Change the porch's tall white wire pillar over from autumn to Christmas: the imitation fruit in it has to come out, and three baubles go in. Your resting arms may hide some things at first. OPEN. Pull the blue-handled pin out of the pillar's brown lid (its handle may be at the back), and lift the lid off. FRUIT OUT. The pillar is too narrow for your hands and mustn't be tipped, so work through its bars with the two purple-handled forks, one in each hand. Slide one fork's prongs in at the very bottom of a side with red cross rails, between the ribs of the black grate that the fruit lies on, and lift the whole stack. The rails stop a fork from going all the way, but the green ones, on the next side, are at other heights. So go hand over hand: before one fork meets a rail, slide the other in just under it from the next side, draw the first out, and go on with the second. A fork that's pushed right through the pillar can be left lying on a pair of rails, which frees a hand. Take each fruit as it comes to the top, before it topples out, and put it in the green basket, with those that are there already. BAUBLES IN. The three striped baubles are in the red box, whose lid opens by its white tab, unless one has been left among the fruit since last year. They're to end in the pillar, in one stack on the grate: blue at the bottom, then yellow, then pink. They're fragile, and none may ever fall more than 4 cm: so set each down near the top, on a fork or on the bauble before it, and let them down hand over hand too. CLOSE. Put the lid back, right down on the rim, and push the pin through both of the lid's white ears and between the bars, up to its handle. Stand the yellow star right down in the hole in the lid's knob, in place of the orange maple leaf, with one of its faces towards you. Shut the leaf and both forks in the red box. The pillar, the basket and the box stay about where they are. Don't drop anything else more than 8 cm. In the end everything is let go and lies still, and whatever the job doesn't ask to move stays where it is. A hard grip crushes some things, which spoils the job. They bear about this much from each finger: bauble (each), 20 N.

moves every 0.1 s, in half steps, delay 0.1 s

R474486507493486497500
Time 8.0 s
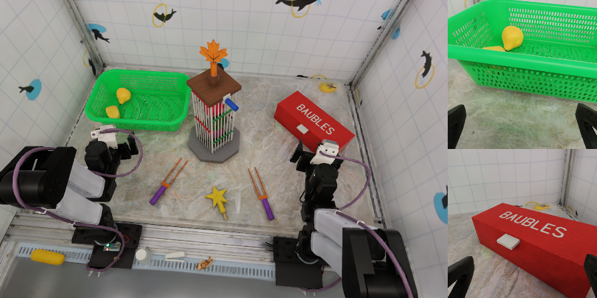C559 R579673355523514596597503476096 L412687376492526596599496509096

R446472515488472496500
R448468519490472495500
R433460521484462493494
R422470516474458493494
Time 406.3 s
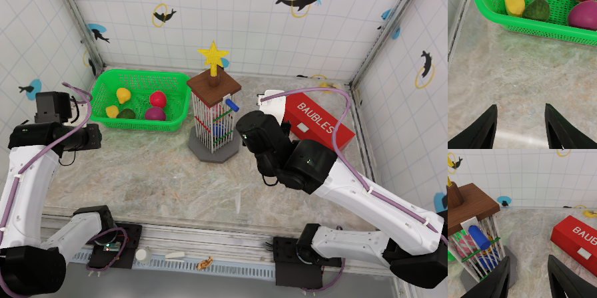C559 R528626347502539592600499498032 L407659354492581558599501512040

R563542480479496511500
R561542481480496510500
R559544484480496510500
R555544487481494507500
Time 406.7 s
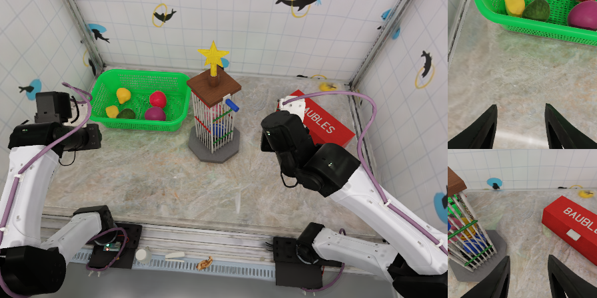C559 R538632346502549587600502497032 L407659354492581558599501512040

R555544487481494507500
R553542486483492506500
R550540485484492505500
R550540483484492505500
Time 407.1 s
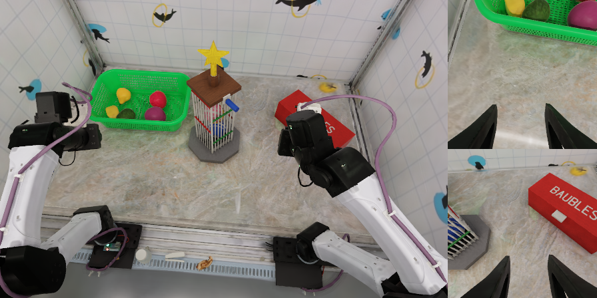C559 R552642344504562578600503492032 L407659354492581558599501512040

R550538483484494505500
R553538483483494503500
R556534484485498502500
R558532483485500502500
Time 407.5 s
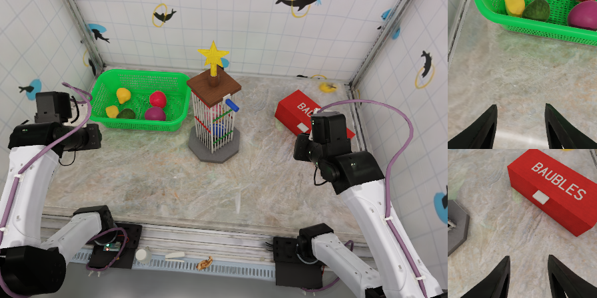C559 R564650342507572569599502487032 L407659354492581558599501512040

R556530484487502501500
R540522489491500501500
R535516488494500501500
R531512490494502501500
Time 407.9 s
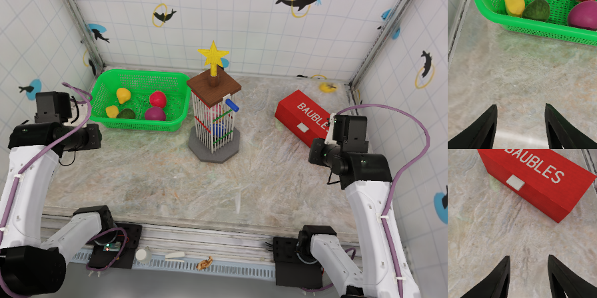C559 R574655340511577562598502481032 L407659354492581558599501512040

R531510490496504500500
R526506493497502499500
R520500494500502500500
R517498497
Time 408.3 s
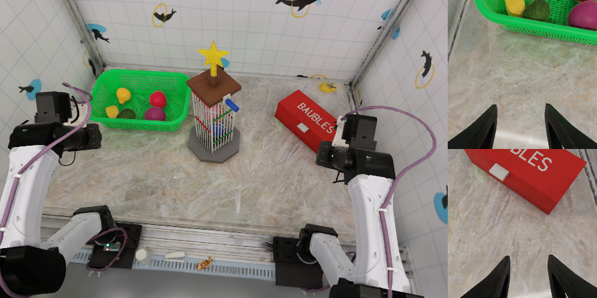C559 R580658337513582555597500476032 L407659354492581558599501512040

R513496499503500501500
R513494499504500500500
R513496499503502501500
R514494500
